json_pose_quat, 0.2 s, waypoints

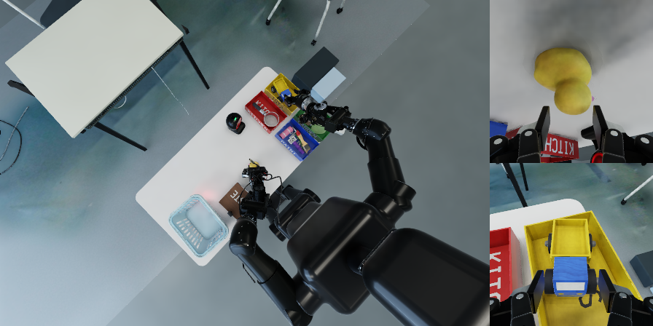R 548 -465 115, 73 -23 -64, -30 -96 1, 61. L 402 -18 70, 42 -33 -85, 66 75 3, 47. Camera 385 66 1047, 7 -7 -100, -71 -71 0
{"right": {"position": [0.548, -0.465, 0.115], "rotation": [0.069, 0.895, -0.133, 0.419], "gripper": 0.061}, "left": {"position": [0.402, -0.018, 0.070], "rotation": [0.265, 0.345, 0.897, -0.083], "gripper": 0.047}}

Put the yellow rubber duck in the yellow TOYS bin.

{"right": {"rotation": [0.068, 0.895, -0.133, 0.420], "gripper": 0.062}, "left": {"position": [0.399, -0.013, 0.075], "rotation": [0.262, 0.339, 0.900, -0.084], "gripper": 0.048}}
